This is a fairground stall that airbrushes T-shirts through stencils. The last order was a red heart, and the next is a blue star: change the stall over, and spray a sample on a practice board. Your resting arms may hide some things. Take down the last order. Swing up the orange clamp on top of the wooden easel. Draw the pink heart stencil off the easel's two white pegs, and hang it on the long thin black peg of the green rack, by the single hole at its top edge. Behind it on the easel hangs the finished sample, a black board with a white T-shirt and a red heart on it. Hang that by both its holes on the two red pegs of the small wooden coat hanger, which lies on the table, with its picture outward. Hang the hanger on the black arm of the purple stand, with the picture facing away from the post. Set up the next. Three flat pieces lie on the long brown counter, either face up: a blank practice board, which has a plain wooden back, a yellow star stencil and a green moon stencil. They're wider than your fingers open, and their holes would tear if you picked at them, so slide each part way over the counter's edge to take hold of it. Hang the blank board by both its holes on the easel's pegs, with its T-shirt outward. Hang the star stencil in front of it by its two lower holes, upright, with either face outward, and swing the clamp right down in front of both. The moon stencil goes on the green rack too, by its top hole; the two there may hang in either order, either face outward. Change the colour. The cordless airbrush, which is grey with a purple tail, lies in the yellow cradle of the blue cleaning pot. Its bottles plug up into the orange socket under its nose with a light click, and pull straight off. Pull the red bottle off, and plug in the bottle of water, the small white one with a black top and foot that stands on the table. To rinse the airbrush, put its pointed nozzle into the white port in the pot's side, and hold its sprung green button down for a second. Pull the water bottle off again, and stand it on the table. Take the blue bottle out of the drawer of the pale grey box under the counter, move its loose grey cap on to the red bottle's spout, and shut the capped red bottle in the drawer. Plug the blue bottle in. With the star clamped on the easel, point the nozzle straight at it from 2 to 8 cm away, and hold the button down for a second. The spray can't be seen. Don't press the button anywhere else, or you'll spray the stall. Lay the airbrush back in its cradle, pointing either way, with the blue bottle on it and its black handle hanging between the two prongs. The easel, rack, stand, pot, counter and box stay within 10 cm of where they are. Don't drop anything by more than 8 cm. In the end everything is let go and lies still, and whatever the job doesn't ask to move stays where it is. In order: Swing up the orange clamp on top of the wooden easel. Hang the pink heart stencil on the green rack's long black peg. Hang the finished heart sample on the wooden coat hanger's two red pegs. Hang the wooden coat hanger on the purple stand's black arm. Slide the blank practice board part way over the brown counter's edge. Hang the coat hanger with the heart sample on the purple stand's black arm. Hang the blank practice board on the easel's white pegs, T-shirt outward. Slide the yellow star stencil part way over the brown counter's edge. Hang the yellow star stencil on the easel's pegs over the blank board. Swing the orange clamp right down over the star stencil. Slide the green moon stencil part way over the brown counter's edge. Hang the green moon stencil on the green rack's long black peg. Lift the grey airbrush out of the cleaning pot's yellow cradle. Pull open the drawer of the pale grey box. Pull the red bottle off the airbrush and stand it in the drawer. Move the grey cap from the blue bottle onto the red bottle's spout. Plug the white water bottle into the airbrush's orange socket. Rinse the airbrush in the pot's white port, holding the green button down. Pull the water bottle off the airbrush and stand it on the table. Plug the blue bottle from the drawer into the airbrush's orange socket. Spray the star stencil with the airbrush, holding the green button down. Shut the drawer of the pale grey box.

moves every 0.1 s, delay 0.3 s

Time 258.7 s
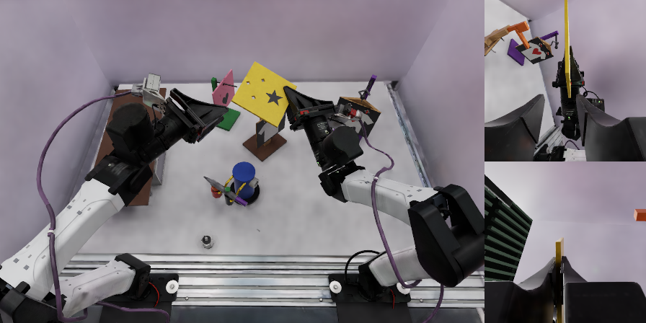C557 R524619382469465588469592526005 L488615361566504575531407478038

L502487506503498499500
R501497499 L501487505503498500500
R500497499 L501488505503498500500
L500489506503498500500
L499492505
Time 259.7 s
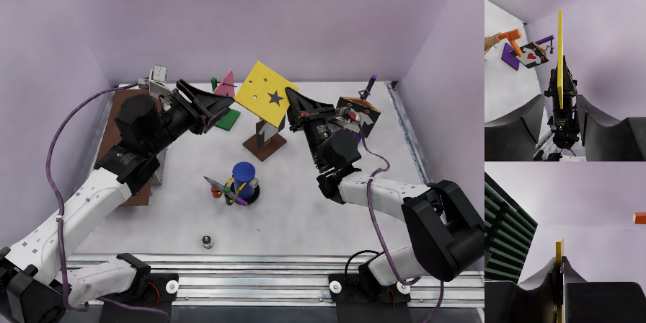C557 R525620382472462588467590528005 L491612364566502575529407477038

hold
L502499503
L505499506502500501500
L508499510
L510500511
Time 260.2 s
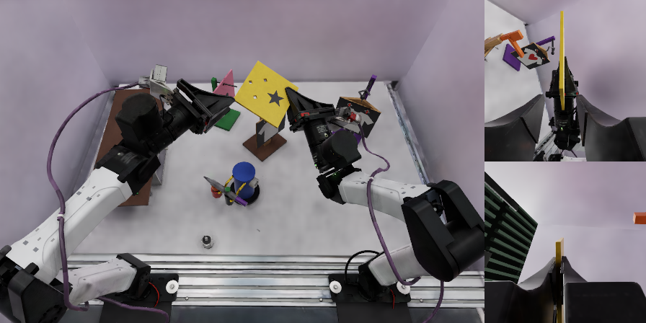C557 R525620382472462588467590528005 L491612365566502575530407477038

L510499511
L508498510
L506497509
L504498506
L504498505
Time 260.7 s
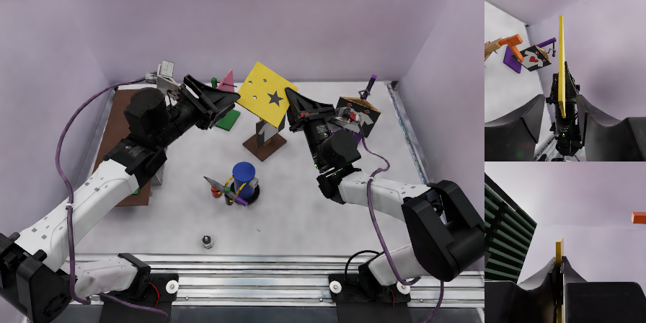C557 R525621382472463589467590528005 L494613368566503575531408477038

L505499505
L506499506
L505499505
L503500503
hold
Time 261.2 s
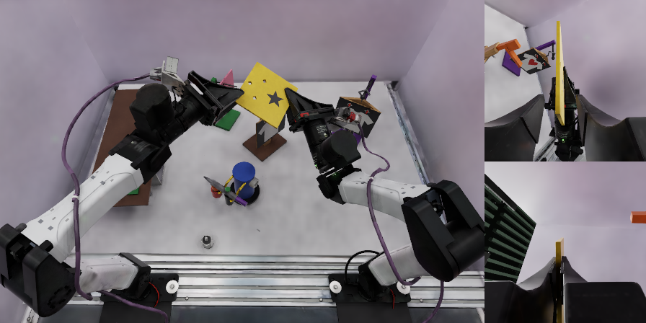C557 R525621382472463589467591527005 L496612371566502575531408476038

hold
hold
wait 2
L500500500500500500462
L500500500499500500462
L500500500499500500475
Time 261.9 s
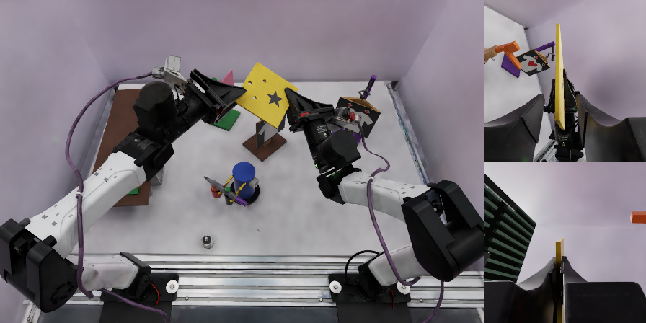C557 R525621382472463589467591527005 L497612372566502576530408476038

hold
hold
hold
hold
hold
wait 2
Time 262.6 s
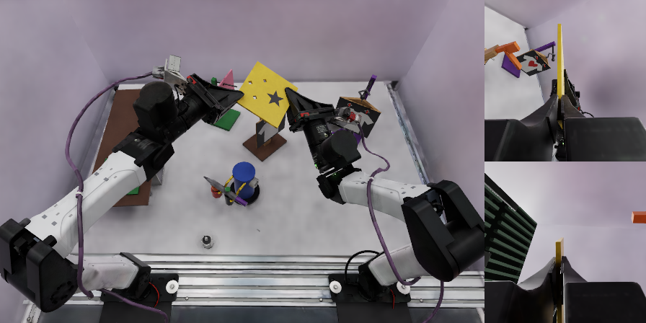C557 R525621382472463589467590527005 L497612372565502576531408476005

R500500500500500499533
R500500500500500499533
R500500500500500499530
hold
hold
hold
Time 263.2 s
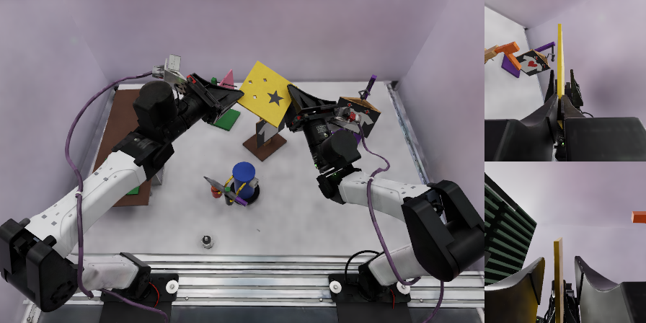C557 R525621382472463588467590527036 L497612372565502576531408476005

hold
R504499491501502499500
R508498481503502499500
R511503473503502499500
R511514469
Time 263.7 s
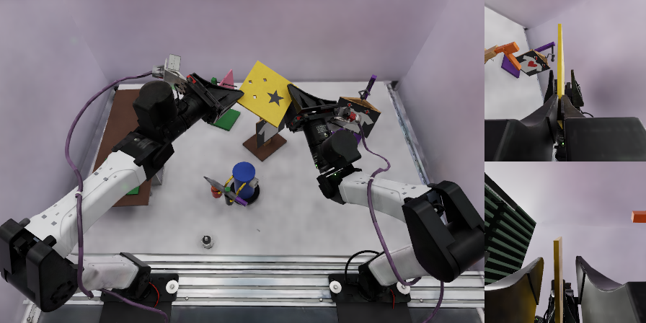C557 R525621382471463588468591527038 L497612372565502576531408476005

R511525477498503494500
R513530485497505488500
R520528494499510478500
R526529501501514468500
R528534507501515458500
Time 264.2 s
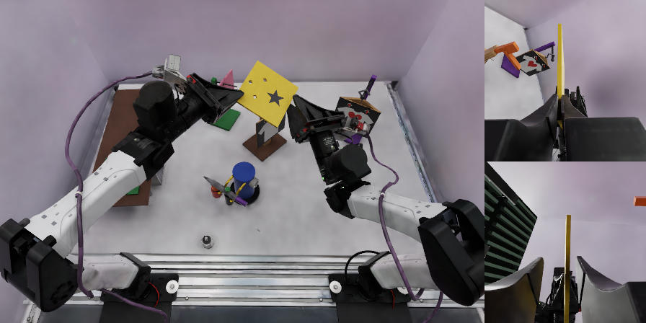C557 R527621373471462588471591530038 L497612372565502576531408476005

R528540510500515451500
R524544510498513448500
R522546510497511446500
R523551508496508445500 L507509503505502508496
R524554506495507444500 L515516505511503516496
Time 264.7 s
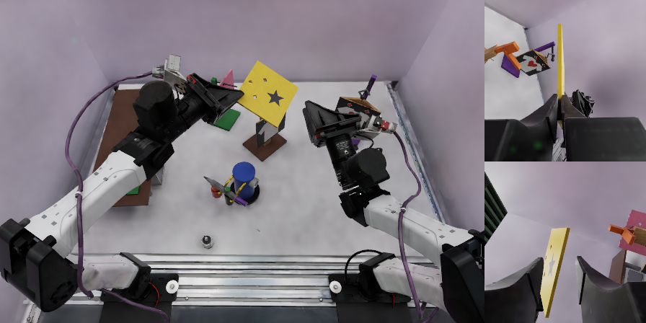C557 R537624372472467590510592537038 L497612372565502576531408476005

R527554501495504444500 L528530508518505526496
R528553497494502444500 L539538511523508534496
R531553493494500445500 L544539511529510537496
R532552490494498445500 L543535512533511538496
R533549487494496447500 L541534511535512538496
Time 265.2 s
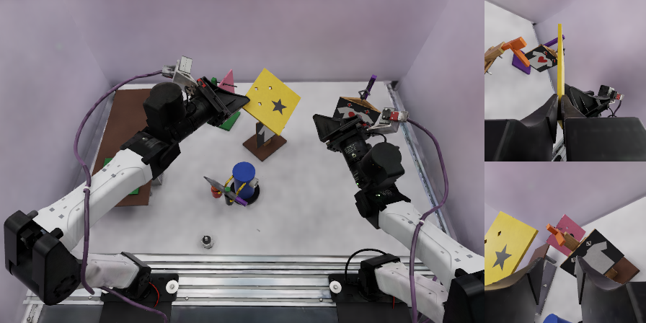C557 R546638373468488594566568531038 L503619372568508573542414470005

R533547485494494449500 L540533511536512537496
R528536488496496461500 L533534515534511535496
R523525492497498472500 L526537518532510533496
R514517497498499483500 L509529525526507525496
R508514499497500491500 L497519531521505519496
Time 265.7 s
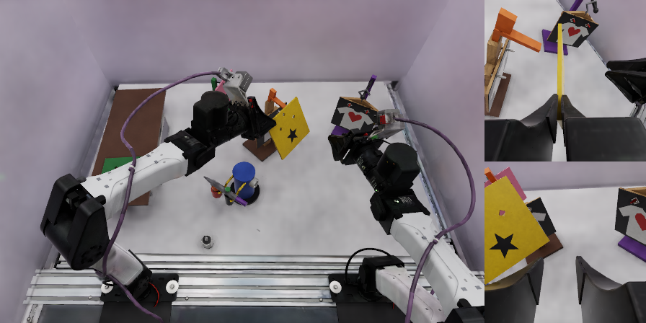C557 R559652368468512594594519530038 L521642372575522563564452440005

R505511501497500495500 L487502532516503510496
R504509502497501498500 L483490532512502503496
R504507502 L479486532509500500496
R504506503 L481486530508499499496
R504505503 L490489522507500499496
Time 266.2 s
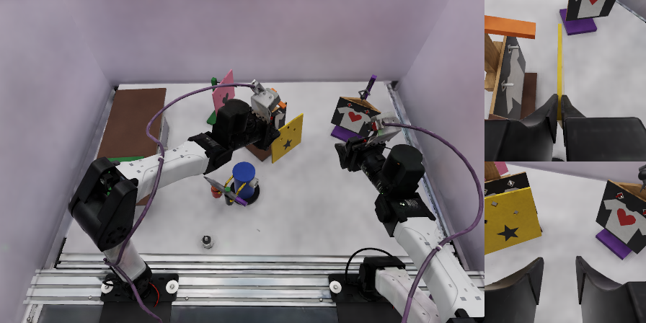C557 R563656366468519593595501532038 L524658378573532561567484428005

R503505502 L497490515506501499496
R502503502 L501490509506502499496
L502489507506503498496
L502488507506502498496
L502488507505502498496
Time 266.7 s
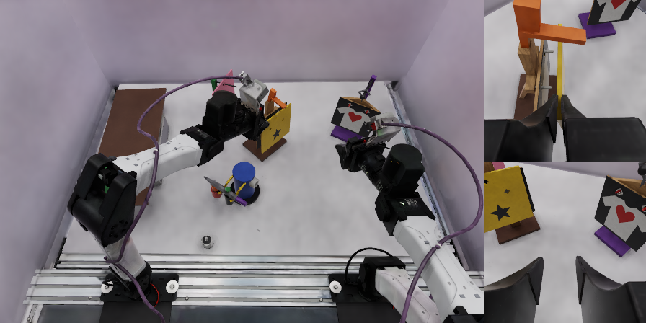C557 R564657366469520593595501532038 L517657385570531564570487430005

L501489507505502499496
L501490507504501499496
L500493505503501499496
L500497502
hold
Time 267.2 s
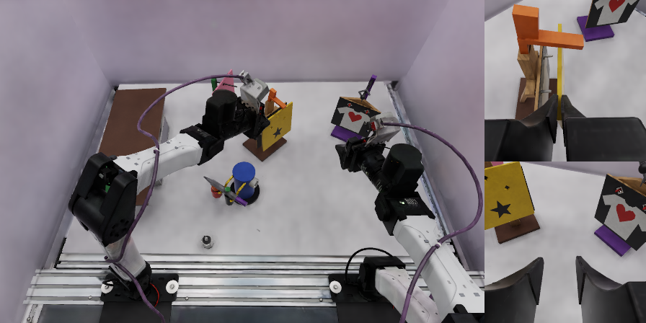C557 R564657367469521593595501532038 L518656386572528564568489428005

hold
L500502500
L500502500
hold
hold
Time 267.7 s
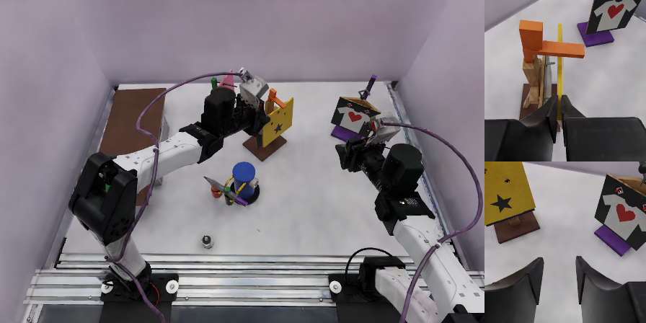C557 R564657367469521593595501532038 L518654387573526564568490427005

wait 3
L498501500
L497502501
L496502502
L496502503
L496502503
L496503503
L496503504
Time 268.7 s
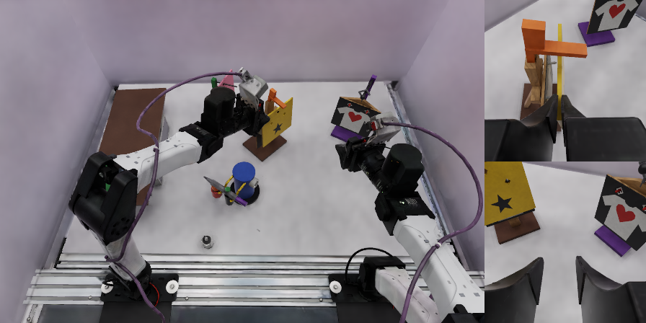C557 R564657367469521593595501532038 L517654388572526564568490427005

L496502505500501501496
L495502506
L495502506
L495502504
L497502502
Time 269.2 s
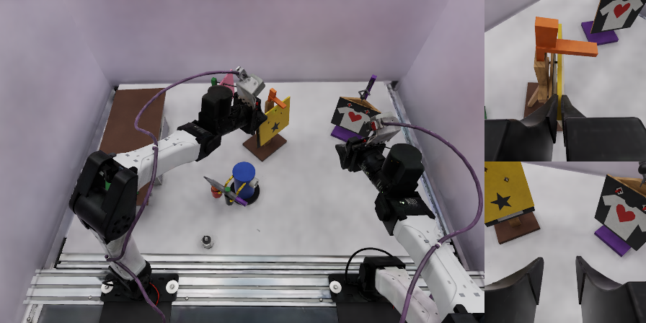C557 R564657367469521593595501532038 L516655389572526564568489428005

hold
hold
hold
hold
hold
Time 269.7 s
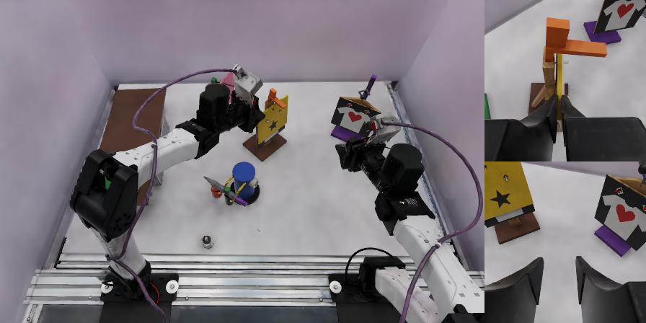C557 R564657367469521593595501532038 L514655391572526564568490428005

hold
L500503499
L501504499
R492496506498497499462 L501504499
R484491512496495499462 L501504499
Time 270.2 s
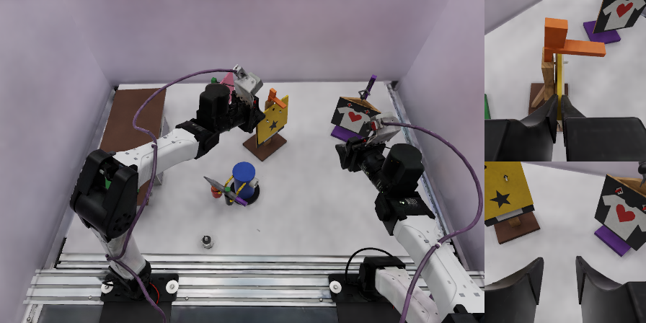C557 R564657367469521593595501531038 L515655391573526564568490427005

R477483520494493498474 L501503499
R472481522493491498500 L500503499
R472483522492491497500 L500503499
R472487521492492497500 L500503498
R470490521491491496500 L500503499
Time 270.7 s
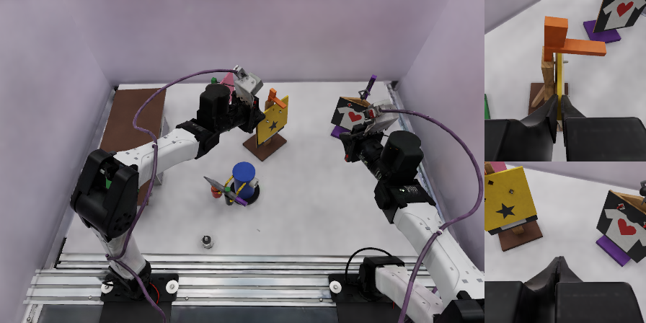C557 R560651372466521592594501534000 L515655391573526564568490427005

R469492521491491496500 L500503499
R476497515492493496500 L500502499
R474499514492492495500 L500505498500499501530
R471500514492492495500 L500508497499498501530
R465496519492490495500 L500510497499498501526
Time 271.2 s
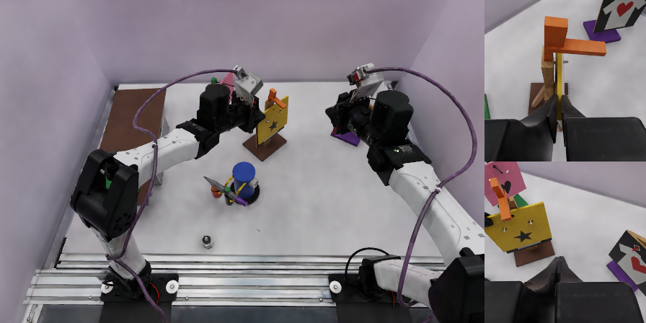C557 R551640383458525587590502543000 L515655391573526564568490427005

R471500514493492495500 L497512498499498502500
R470503513493492495500 L495505495
R468505512492492495500 L492499493499500501500
R461503517492490495500 L489493491
R466505513493491495500 L489491491
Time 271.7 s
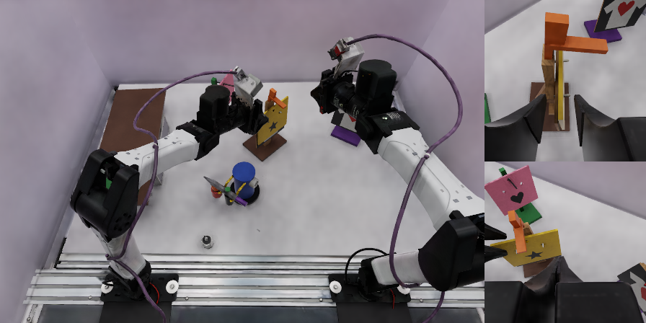C557 R541634392452530583587502549000 L514656391572526564568490427034

R466510511493491495500 L490488489
R464512509492491494500 L489489488
R461510511493490494500 L488493488
R458515511493490494500 L486495487
R461520507492491493500 L485494487
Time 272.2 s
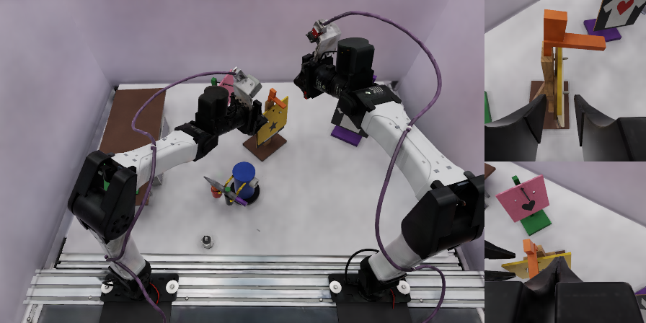C557 R530631401447535577583502556000 L514655390572526564568491427034

R465523505491492493500 L484493487498500500500
R475520501493494494500 L487494488
R481521498493495494500 L489496490
R486522496494496494500 L491498492
R485520498494496495500 L491499492
